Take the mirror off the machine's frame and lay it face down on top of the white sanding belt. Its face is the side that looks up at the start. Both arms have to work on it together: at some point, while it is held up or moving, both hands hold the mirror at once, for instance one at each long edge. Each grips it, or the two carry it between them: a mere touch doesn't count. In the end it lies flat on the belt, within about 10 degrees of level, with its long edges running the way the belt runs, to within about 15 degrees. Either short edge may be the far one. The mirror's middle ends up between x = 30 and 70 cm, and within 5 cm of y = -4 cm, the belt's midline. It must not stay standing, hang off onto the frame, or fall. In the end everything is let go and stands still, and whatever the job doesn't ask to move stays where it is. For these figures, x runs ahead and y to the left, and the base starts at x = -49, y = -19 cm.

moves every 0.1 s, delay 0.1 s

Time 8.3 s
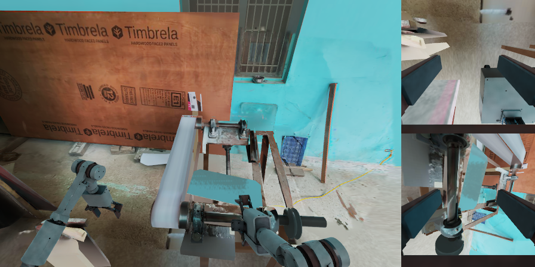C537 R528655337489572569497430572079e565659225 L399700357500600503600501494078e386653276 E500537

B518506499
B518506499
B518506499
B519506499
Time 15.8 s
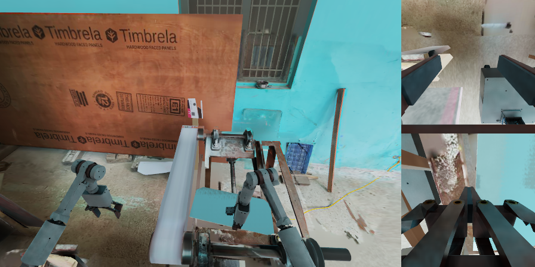C537 R540698353494600501521501598000e578641276 L406690360500600503600501495078e393643278 E500537

R500502499498500500500
R500501499e506498506
Re506499504
hold
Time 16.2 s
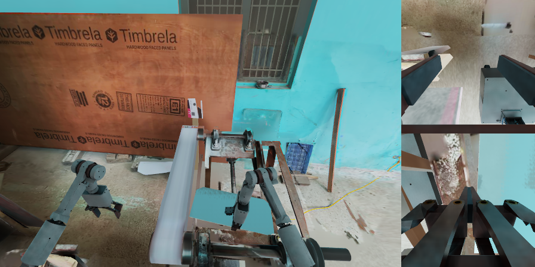C537 R539699353493600499521503598000e579641277 L406690360500600503600501495078e393643278 E500537

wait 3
R499501500
hold
R500501500
R500502500
R499502500
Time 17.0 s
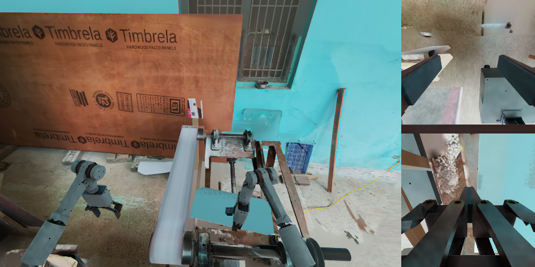C537 R539699353493600498521503598000e579641277 L406690360500600503600501495078e393643278 E500537

R500502500
R500502500
R499502500
R499502499500500501500e506500501
